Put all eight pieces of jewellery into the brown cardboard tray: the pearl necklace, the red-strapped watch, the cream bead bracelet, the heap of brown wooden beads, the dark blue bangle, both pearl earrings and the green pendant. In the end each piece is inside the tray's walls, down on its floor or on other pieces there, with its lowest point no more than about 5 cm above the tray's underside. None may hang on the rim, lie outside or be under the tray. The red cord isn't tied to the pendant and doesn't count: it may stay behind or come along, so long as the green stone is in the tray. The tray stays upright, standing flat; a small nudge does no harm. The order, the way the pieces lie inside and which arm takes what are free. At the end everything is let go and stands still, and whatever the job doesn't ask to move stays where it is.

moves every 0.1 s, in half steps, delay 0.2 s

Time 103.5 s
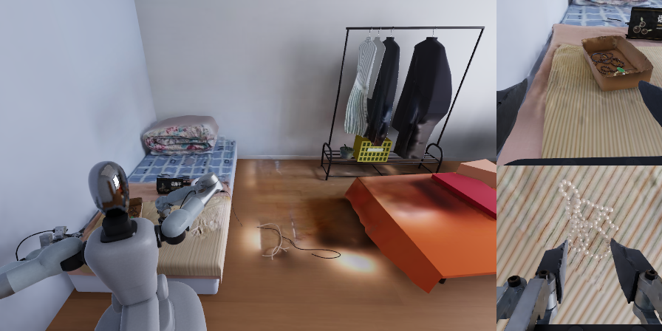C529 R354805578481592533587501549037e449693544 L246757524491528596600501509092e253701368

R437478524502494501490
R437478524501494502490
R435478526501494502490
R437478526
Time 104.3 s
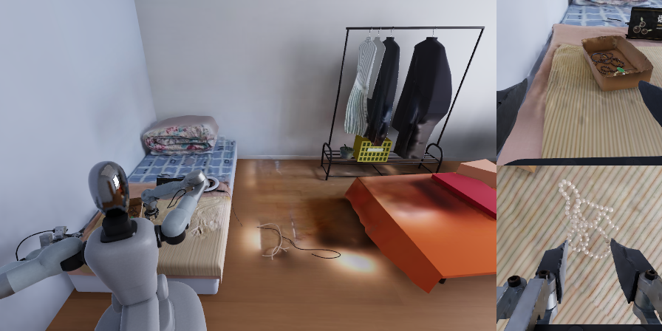C529 R328797587477592533582500557037e429693551 L246757524491528596600501509092e253701368

R433482525502496501490
R434484521502494501490
R435488526501496502490
R434494528501496502490
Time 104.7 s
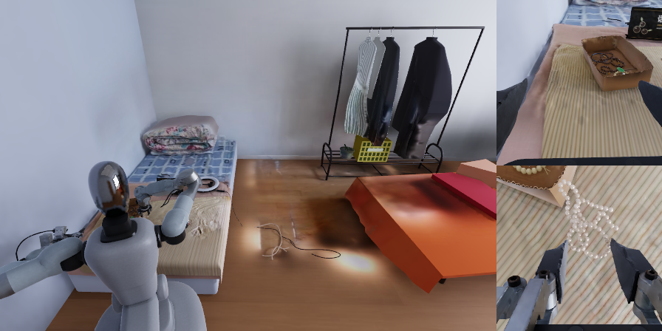C529 R315793591475591533580500560037e418692552 L246757524491528596600501509092e253701368

R435494526501496502490
R437500526502496501490
R433508527502494501490
R435512524
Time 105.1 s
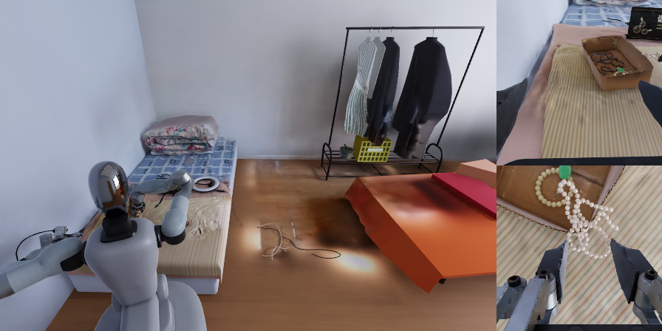C529 R302791596473591533578500563037e406694552 L246757524491528596600501509092e253701368

R448528523502498501490
R452540522502496501490
R462548517
R480530513
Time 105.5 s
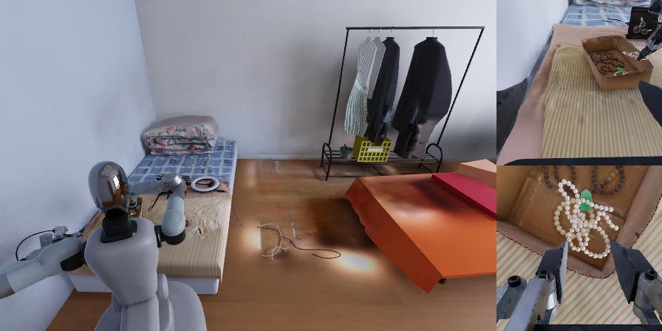C529 R289795600471590533575500566037e394698551 L246757524491528596600501509092e253701368

R489526509
R490530508e481510495
R491536502
R495528505
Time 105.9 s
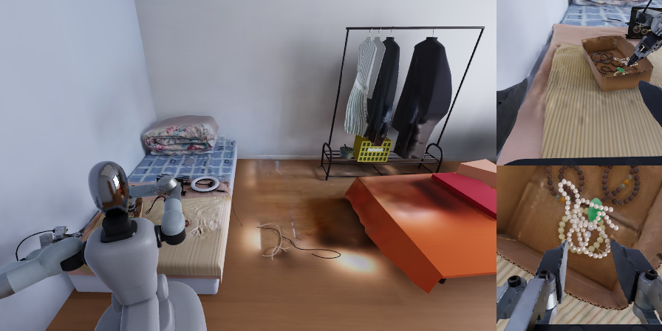C529 R284802602471590532574500567037e388703550 L246757524491528596600501509092e253701368

R496520507
R495516505
R495516503
R495516503
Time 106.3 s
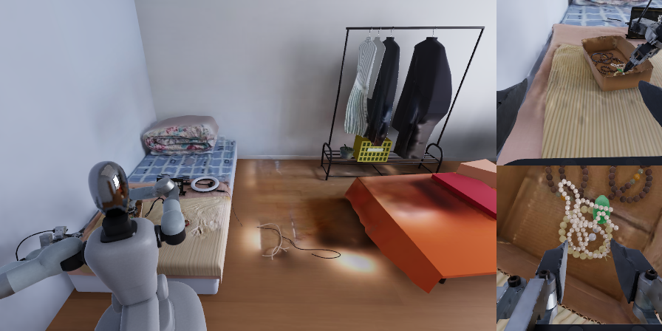C529 R283807603471590532574500567037e384706549 L246757524491528596600501509092e253701368

R495516503
R496510501
R498504501499500502514
R499500502499500502513
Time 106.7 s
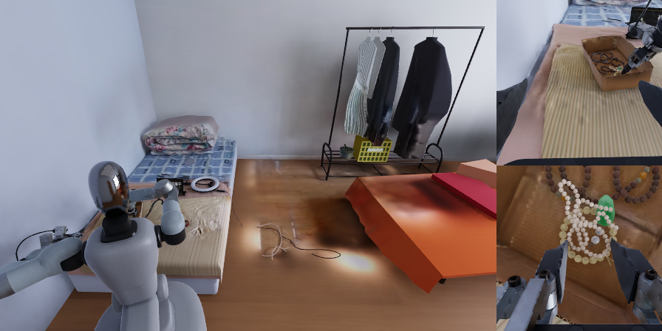C529 R282810603471590532575500567037e383708548 L246757524491528596600501509092e253701368

R501500502500500500511
hold
hold
hold
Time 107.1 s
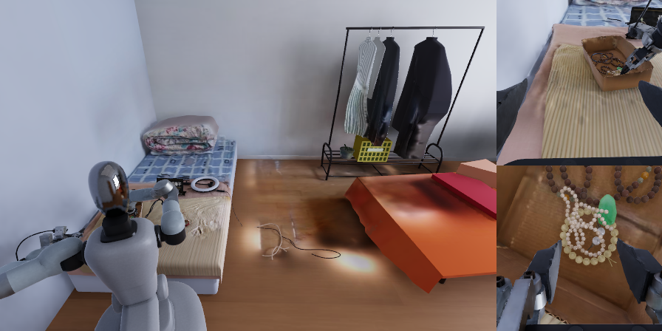C529 R282810603471590532574501567048e383707548 L246757524491528596600501509092e253701368

hold
R506458500
R513416499
R534400503501504502500
R555416496501506502500
R569456490502506501500
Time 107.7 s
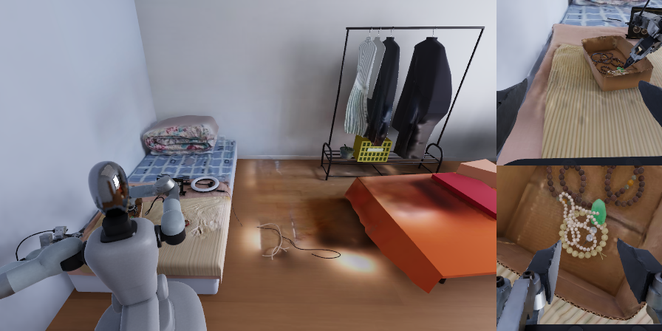C529 R285800603471590532575500566048e387702549 L246757524491528596600501509092e253701368

R568480487502506501500
R564496484498506499500
R566498487500506500500
R569498492502506501500
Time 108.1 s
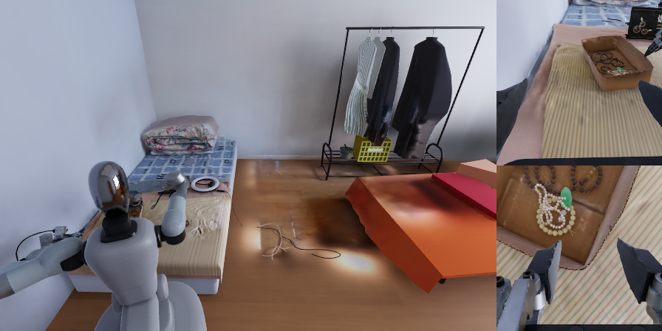C529 R298791602473590535579500562048e402694552 L246757524491528596600501509092e253701368

R569504490500506500500
R569506490500506500507
R571508490500506500507
R569508492500506500506
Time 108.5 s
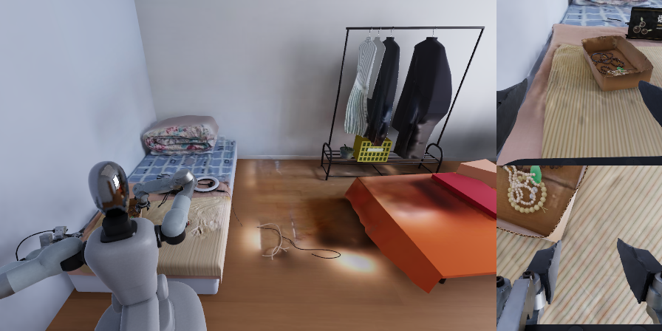C529 R312792601474589537582500558049e414692552 L246757524491528596600501509092e253701368

R567512491500506500508
R569514492500506500507
R567514491500508500505
R569514492500508500508
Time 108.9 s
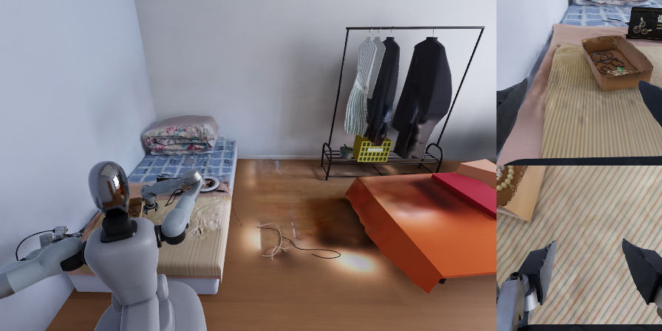C529 R326794600476589538584500554058e426692551 L246757524491528596600501509092e253701368

R569514490500506500506
R569514492500506500500
R567514491501506502507
R569516492501508502507
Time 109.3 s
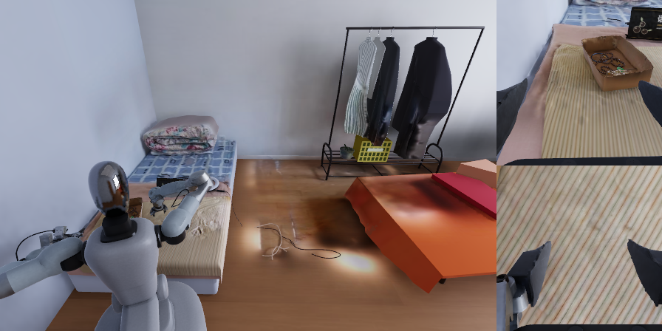C529 R342797599478589539587500549066e439693548 L246757524491528596600501509092e253701368

R567516489500508500505
R565516491500506500507
R567514491500506500505
R567514491500508500500e557522472
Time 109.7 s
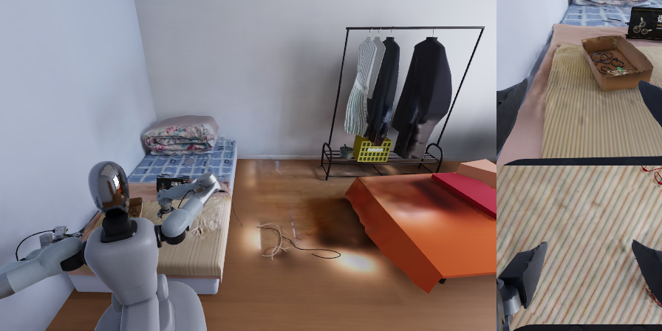C529 R354800598479589541589500545073e449694544 L246757524491528596600501509092e253701368

R564514493499508502500e558526468
R565518489499508502500
R560514491500506500500
R538510492
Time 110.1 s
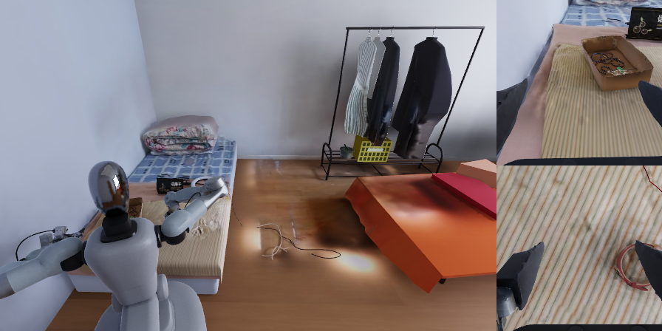C529 R368803597481588543592500540077e459697539 L246757524491528596600501509092e253701368

R531508494499502502500
R531506494499502502500
R533508494
R524506496500502500500
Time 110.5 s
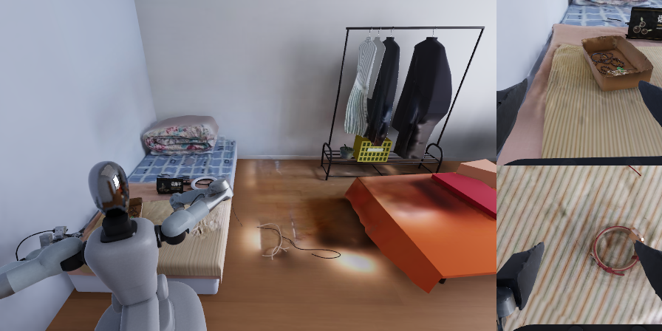C529 R376805596482588543592500538077e466698534 L246757524491528596600501509092e253701368

R519504497
R516502496
R515502498500502500500
R515502498
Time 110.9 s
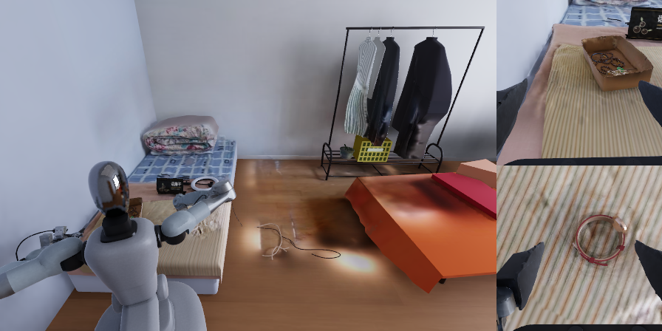C529 R381806595483588544593500537077e470699531 L246757524491528596600501509092e253701368

R515502498
R511502497
R505500497
hold
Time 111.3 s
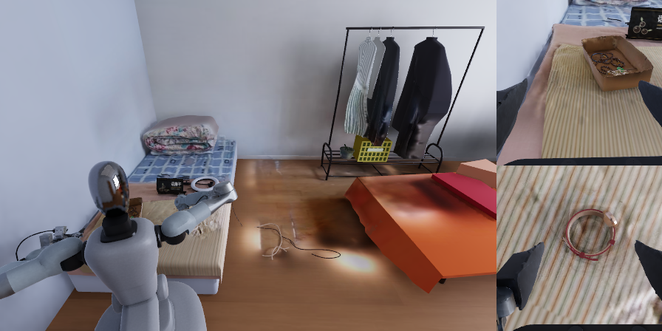C529 R384807595483588544593500536077e471699530 L246757524491528596600501509092e253701368

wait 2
R499510504
R498522508
R499530510
R499528510
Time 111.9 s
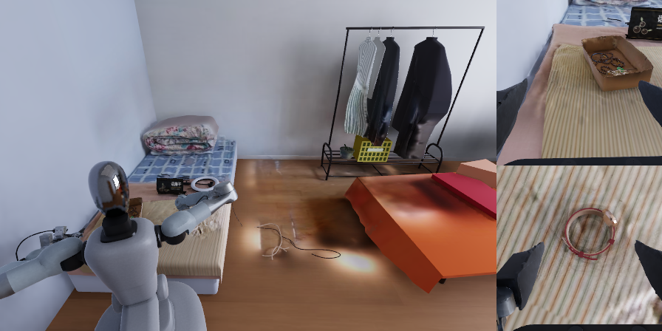C529 R384808595483588544593500536077e471699530 L246757524491528596600501509092e253701368

R497528512
R496528514
R498528514
R498526514
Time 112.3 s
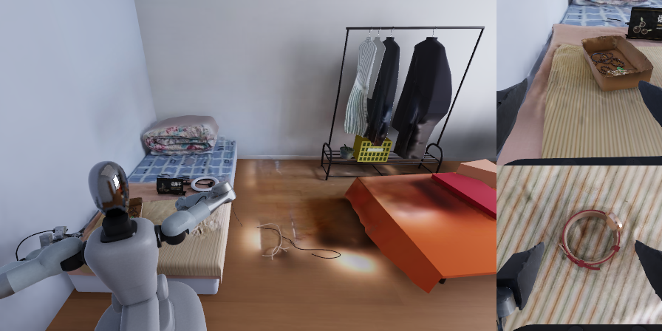C529 R383813597483588544593500536077e468701533 L246757524491528596600501509092e253701368

R500514508500502500488
R501502502500502500488
R501496498500502500478
R501496498500500500483
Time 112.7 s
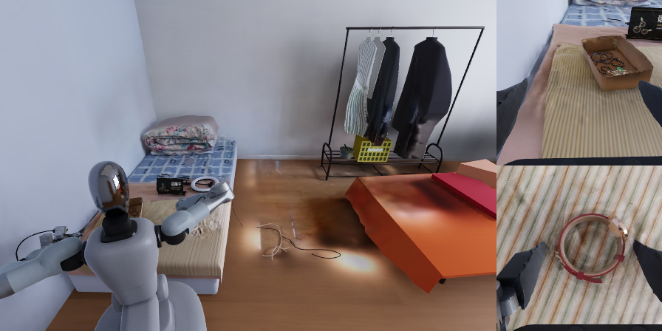C529 R383817599483588544593500536068e466702534 L246757524491528596600501509092e253701368

R500496500500500500460e505508495
R499498502500500500460e505508497
R498500499500500500460
R499500502500500500460
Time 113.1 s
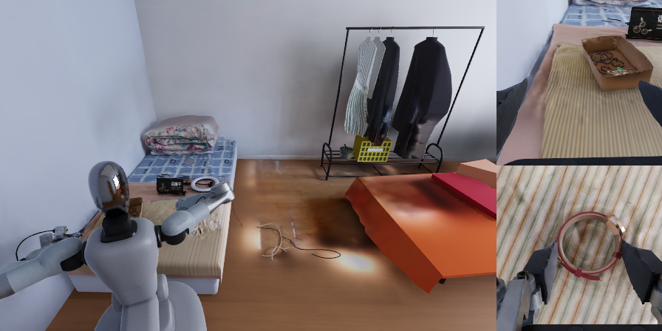C529 R383817599483588543593500536052e467703534 L246757524491528596600501509092e253701368

R499500502500500500460
R499490502
R500480500
R499462502
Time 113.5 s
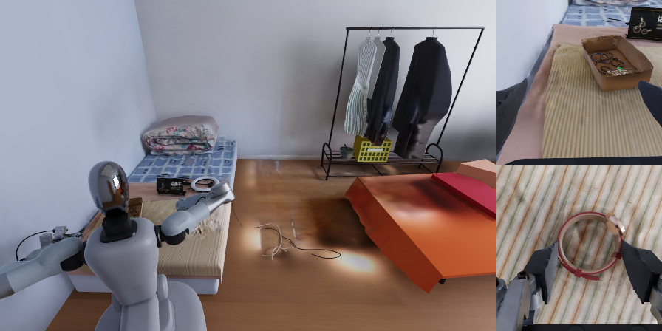C529 R383817599483589543593500536052e467703534 L246757524491528596600501509092e253701368

R498452501
R497466503
R498488501
hold
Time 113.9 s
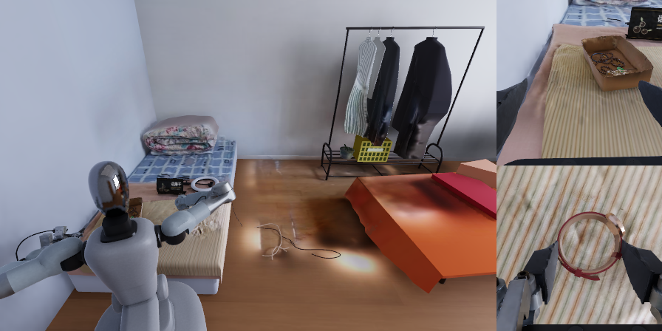C529 R383809599483588544593500536052e468701533 L246757524491528596600501509092e253701368

hold
R472492505500496500490
R444486510501492502490
R427480517503490503490
R431482519502492501490
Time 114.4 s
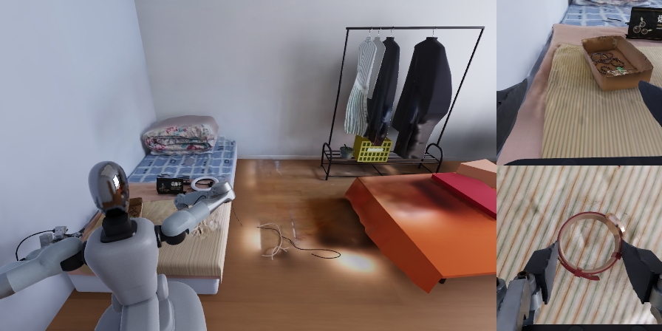C529 R380809599482589543593500538052e467700534 L246757524491528596600501509092e253701368

R431480519502492501490
R433480517503490503490e462504525
R433480517503490503490e461506523
R431484517502492501490
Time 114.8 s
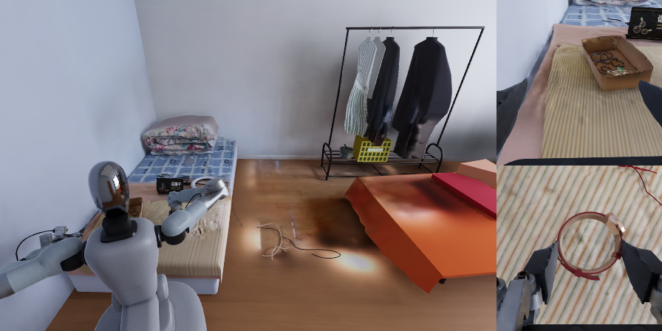C529 R363804603478587543589501545052e457700541 L246757524491528596600501509092e253701368

R431484517502492501490
R433482517502490501490
R431482517501490502490
R431480519501492502490
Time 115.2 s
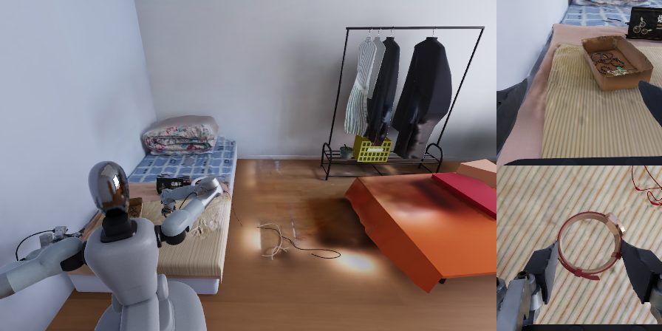C529 R351801605475587543587500550052e449700545 L246757524491528596600501509092e253701368

R433482519502492501490
R431480519502490501490
R431480519501490502490
R432478521503492503490
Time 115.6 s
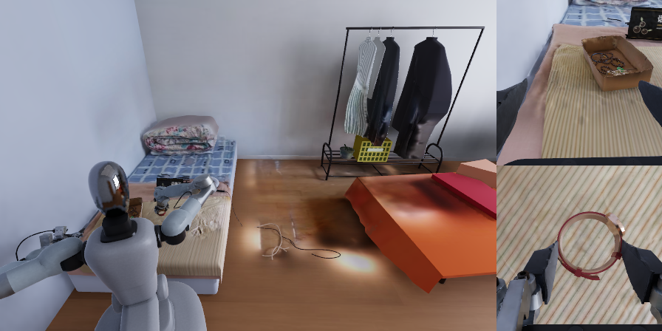C529 R338798608471586541583501556052e439699549 L246757524491528596600501509092e253701368

R432480521504492501490
R431482517502490501490e439482510
R433484519501492502490e438480508
R435484524504492501490
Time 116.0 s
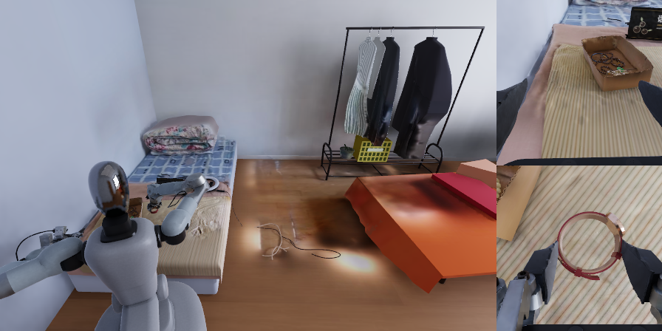C529 R323795611467586540578501562052e428698551 L246757524491528596600501509092e253701368

R437486520502492501490
R433490519502492501490
R430492520503492503490
R431494519501492502490e432494498
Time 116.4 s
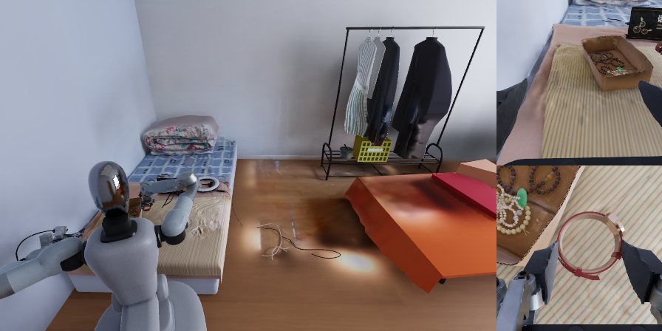C529 R308792614463585539574501568052e414696553 L246757524491528596600501509092e253701368

R433498519502492501490e429496495
R434496523504492499490
R434500521502492501490
R441520519502494501490
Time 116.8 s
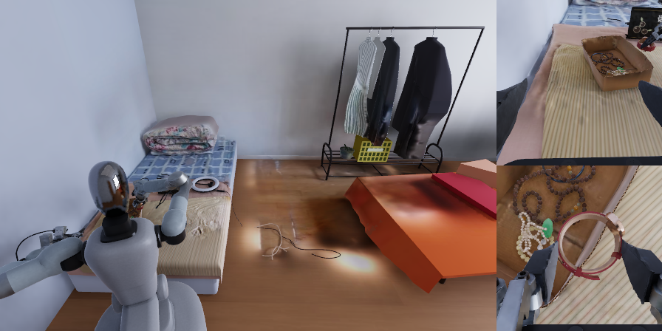C529 R293791617460584537568501573052e401697552 L246757524491528596600501509092e253701368

R447536521502496501490
R452542516502496501490
R474524512
R491524510
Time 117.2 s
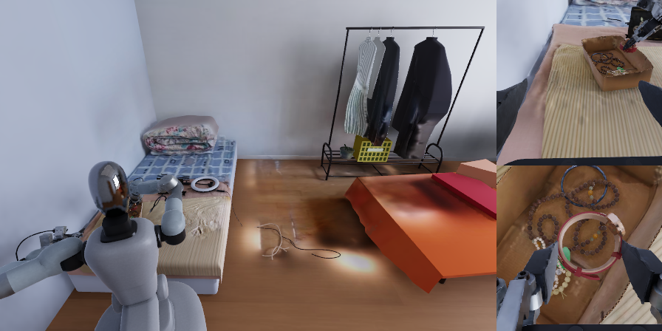C529 R282795619458583536565500576052e390702550 L246757524491528596600501509092e253701368

R495530509
R494536500
R494528500
R495520503
